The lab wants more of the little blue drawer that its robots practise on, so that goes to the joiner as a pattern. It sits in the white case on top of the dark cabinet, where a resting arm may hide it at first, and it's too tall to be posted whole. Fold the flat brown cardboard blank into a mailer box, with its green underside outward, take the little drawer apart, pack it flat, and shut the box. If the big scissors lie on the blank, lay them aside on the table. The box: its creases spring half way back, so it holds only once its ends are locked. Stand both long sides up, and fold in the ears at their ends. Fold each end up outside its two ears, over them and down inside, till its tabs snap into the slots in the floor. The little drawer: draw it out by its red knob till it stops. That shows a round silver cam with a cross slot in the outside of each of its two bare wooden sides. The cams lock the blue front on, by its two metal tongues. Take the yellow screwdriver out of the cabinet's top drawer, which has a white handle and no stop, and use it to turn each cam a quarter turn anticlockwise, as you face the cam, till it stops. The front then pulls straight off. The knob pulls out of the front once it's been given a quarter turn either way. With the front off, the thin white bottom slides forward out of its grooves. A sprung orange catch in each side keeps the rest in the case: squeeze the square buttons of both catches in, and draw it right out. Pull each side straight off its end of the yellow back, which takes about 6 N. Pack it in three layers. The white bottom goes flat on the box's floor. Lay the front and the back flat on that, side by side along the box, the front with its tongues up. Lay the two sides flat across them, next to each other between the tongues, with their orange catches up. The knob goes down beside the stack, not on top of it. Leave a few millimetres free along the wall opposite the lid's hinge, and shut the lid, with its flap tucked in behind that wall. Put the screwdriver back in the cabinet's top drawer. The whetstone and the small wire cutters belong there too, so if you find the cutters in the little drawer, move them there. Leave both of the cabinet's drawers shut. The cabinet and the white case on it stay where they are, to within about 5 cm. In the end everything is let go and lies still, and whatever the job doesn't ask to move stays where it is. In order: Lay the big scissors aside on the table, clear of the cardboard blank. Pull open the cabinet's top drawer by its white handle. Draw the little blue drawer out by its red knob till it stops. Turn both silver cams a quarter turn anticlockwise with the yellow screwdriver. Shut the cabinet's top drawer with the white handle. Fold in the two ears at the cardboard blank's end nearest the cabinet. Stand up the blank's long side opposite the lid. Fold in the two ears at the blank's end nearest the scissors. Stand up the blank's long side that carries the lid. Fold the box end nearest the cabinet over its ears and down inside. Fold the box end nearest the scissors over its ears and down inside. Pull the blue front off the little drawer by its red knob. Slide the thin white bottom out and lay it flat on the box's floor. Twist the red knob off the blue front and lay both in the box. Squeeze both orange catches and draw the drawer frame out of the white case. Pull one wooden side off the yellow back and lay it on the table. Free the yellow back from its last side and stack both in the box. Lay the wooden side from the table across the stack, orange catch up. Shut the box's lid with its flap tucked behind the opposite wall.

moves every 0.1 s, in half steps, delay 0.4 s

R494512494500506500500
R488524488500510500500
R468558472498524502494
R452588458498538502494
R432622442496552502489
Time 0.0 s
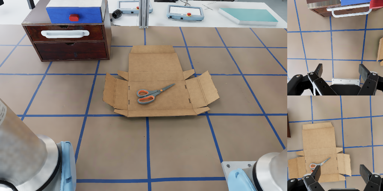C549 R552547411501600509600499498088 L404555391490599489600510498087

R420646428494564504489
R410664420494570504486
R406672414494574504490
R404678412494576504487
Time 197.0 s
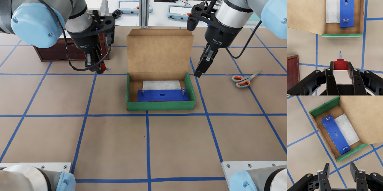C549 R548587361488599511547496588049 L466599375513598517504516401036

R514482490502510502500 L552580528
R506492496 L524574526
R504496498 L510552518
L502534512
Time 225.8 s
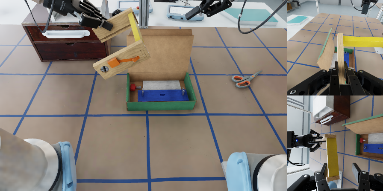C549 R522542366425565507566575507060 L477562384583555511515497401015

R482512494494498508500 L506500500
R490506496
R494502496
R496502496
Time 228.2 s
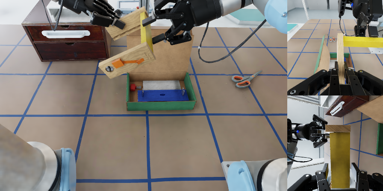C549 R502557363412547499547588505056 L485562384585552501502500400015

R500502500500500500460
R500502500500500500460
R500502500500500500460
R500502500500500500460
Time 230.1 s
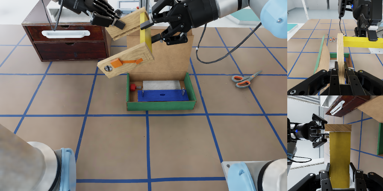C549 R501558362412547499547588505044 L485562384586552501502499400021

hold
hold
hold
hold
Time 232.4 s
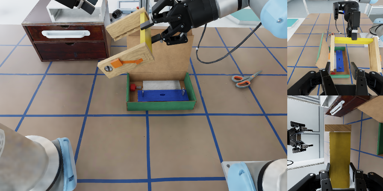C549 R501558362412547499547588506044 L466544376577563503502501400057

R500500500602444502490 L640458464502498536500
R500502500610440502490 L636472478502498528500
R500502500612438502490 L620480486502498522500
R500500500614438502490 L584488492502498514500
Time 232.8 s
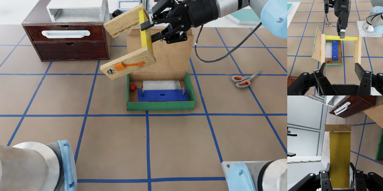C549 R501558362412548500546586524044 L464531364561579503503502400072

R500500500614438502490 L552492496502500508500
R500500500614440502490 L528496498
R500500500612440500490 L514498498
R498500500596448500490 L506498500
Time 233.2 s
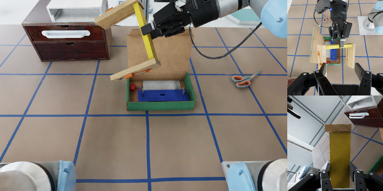C549 R501558362412547499534565568044 L480527361550587504503503400072

R498502500580458500490
R498502500554470500490
R498502500534482500490
R500502500518490500490
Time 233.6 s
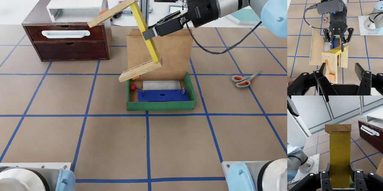C549 R501558362412547499513525596044 L484526360548588505503504400072

R500502500508496500490
hold
hold
hold
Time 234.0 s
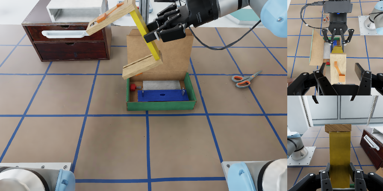C549 R501558362412548500499499600044 L485526360548588505503504400072

hold
hold
hold
hold
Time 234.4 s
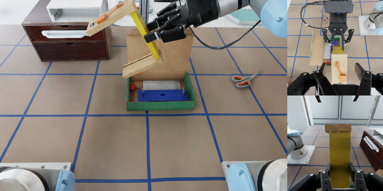C549 R501558362412548500497496600044 L485526361548588505503504400072

hold
L506512500
L512524500
L526548502498500502495
L536568504498500502495
L538570504498500502494
L534566506
L528554504
L522544502
L516532502
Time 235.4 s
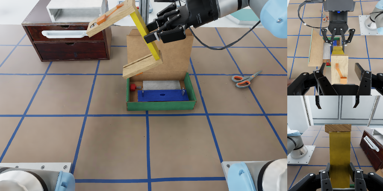C549 R501558362412548500498496600044 L487531361547588504502504400069

L510522500
L506514500498500502460
L502508500498500502460
L502504500498500502460
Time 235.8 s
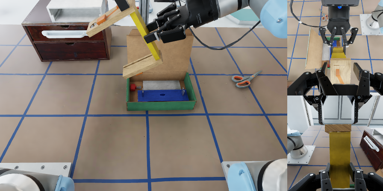C549 R501558362412548500498496600044 L491537361547588504502503400066

hold
L500500502500500500460
L500500500500500500460
L500500500500500500460
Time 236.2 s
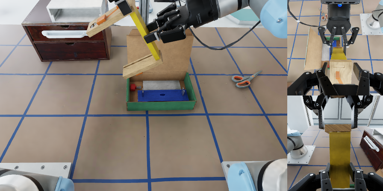C549 R501558362412548500498496600044 L492539361547588504502503400059

hold
hold
hold
hold
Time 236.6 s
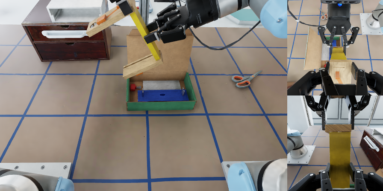C549 R501558362412548500498496600044 L492539361546589503502503400053

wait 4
L498496500
L496490500
L492486500
L490482500
L484470500
L480460500
R502504500 L476452500
L474448498
L480458498
L486470498
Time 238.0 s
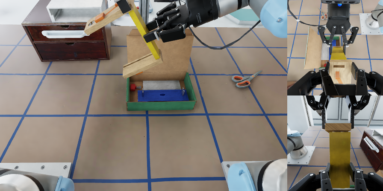C549 R500557362412547500497496600044 L491538361546589503502502400053

L492482498
L496488500
L498492500
L500496500
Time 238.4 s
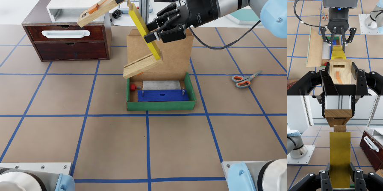C549 R501558362412548500497496600044 L488532361546589503502502400053

hold
hold
hold
hold
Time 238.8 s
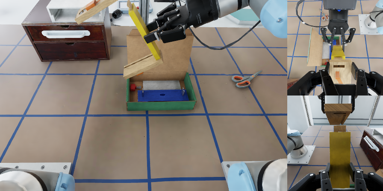C549 R501558362412548500498496600044 L487531361546589503502502400053

L484502500
L468502500
L424506498
L386510496
L374528496502514504490
L374544496506530508490
L388572498512554514490
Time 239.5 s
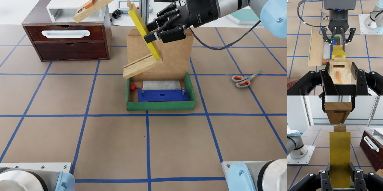C549 R501558362412547500498496600044 L485530361546589504502503400053

L402596500516572520490
L412614500518586524490
L418626502520594526490
R500500500490504500490 L420632504520600528490
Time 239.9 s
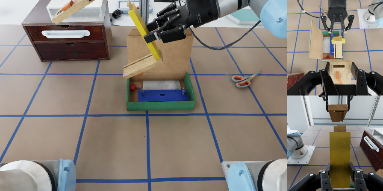C549 R501558362412547500498496600044 L472533361545589503497504400053

R500500500480510500490 L422636504520602528490
R500500500454524500490 L424638504520602528490
R500500502432536500490 L424638504520602528490
R500500502412546500490 L426638504522602528490
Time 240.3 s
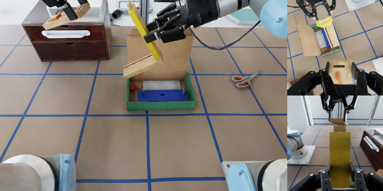C549 R501558362412547500498496600044 L461545361536593496464510407053

R500500502400554500490 L426638504522602528490
R500500500394558500490 L430638504522602528490
R500500500390560500490 L434638504522602528490
R500500500388560498490 L444650504518588526490
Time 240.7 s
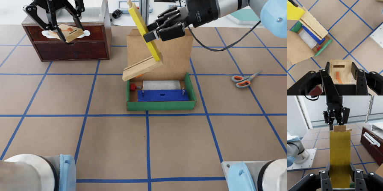C549 R501558362412548499503508600044 L452559362524597493432512428053

R500500500388560498490 L454660502514574522490
R500500500386560498490 L472680502510552516490
R500500500386560498490 L488698500506532510490
R500500500386560500490 L504710498502518504490
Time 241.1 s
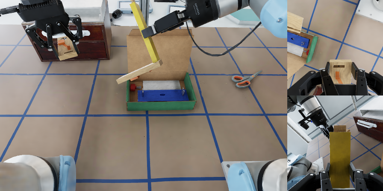C549 R501558362412547500525547585044 L444576363510599495407508464053

R500500500388562500490 L514718496500508502490
R500500500388562500490 L518702494
R500500500388562500490 L518686494
R500500500386560500490 L514646492
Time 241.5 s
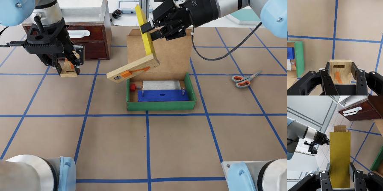C549 R501558362412548499543581540044 L439599364501600500400501493053

R500500500386560500490 L510610492
R500500500386560500490 L506580494
R500500500386560498490 L504558494
R500500500386560498490 L502546496
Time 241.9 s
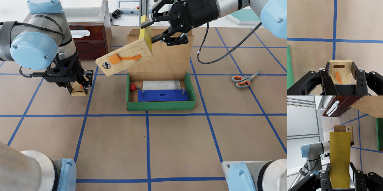C549 R501558362412547500547587487044 L441623364500600500400500496053

R500500500386560498490 L500540496
R500500500388560498490 L500528496500500500517
R498500500390560498490 L500520496500500500517
R498500500416546500490 L500512496500500500517
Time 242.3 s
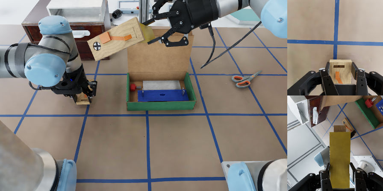C549 R501558362412547499537569438044 L442634364500600500400500496053

R498500500444530500490 L500508496498500500517
R500500500468518500490 L500506496498500500513
R500502500484508500490 L500504498
R500502500492504500490
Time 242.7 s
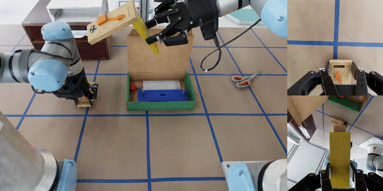C549 R501558362412547499518531407044 L442637364500600500400500496055

hold
hold
hold
R500502500490504500490
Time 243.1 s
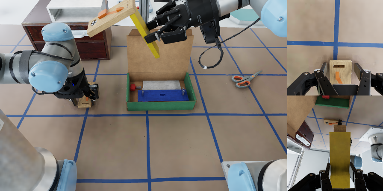C549 R501558363412547499508514401044 L442638364500600500400500496070

R500500500480510500490
R500500500482510500490
R500498500486508500490
R500498500492504500490
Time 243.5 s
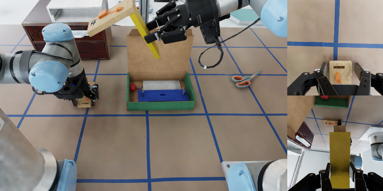C549 R501558362412547499507512401044 L442638363500600499400500496070

hold
hold
L500484500
L500468500
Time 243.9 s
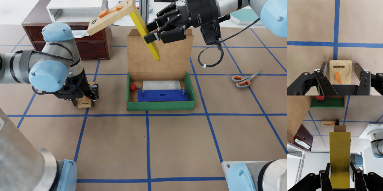C549 R501558362412547499504505400044 L442638364500600499400500496070

L496426496498492498500
L492388494496484496500
L484348490492464490500
L476320484488444484500
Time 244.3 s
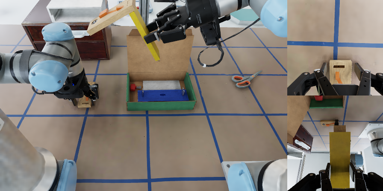C549 R501558362412547499503503400044 L442638364500600499400500496070

L470300480484430480500
L466290476482420478500
L468284476482414476500
L472282476480412476500
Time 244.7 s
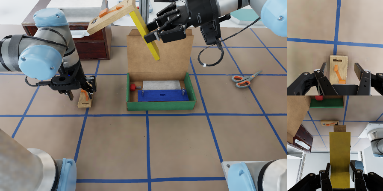C549 R501558362412547499503504400044 L441626363502600498401502489070

L484284480480410474500
L496284484480410474500
L516286490480410474500
L532286496480410474500
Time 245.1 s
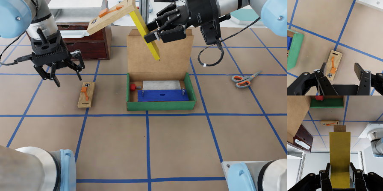C549 R501558362412547499503504400044 L437601361512599493409508458070

L550288502480408474500
L564290506480408474500
L576294510480408474500
L584298512480408474500
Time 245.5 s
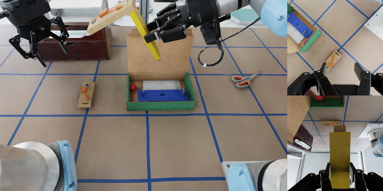C549 R501558362412547499503504400044 L435579360524597492429512431070

L596322512480418476500
L608346510482428478500
L634386508488450484500
L658418506492468488500
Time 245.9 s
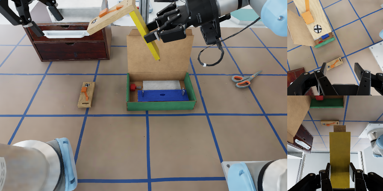C549 R501558362412547499503504400044 L443550360538593497466511406070

L674448506496482494500
L684470504498490496500
L660484504
L632492502
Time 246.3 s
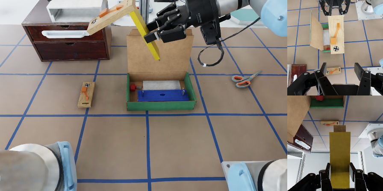C549 R501558362412547499503504400044 L455531362545589503497505400070

L590496500
L554498500
L528500500
L514500500
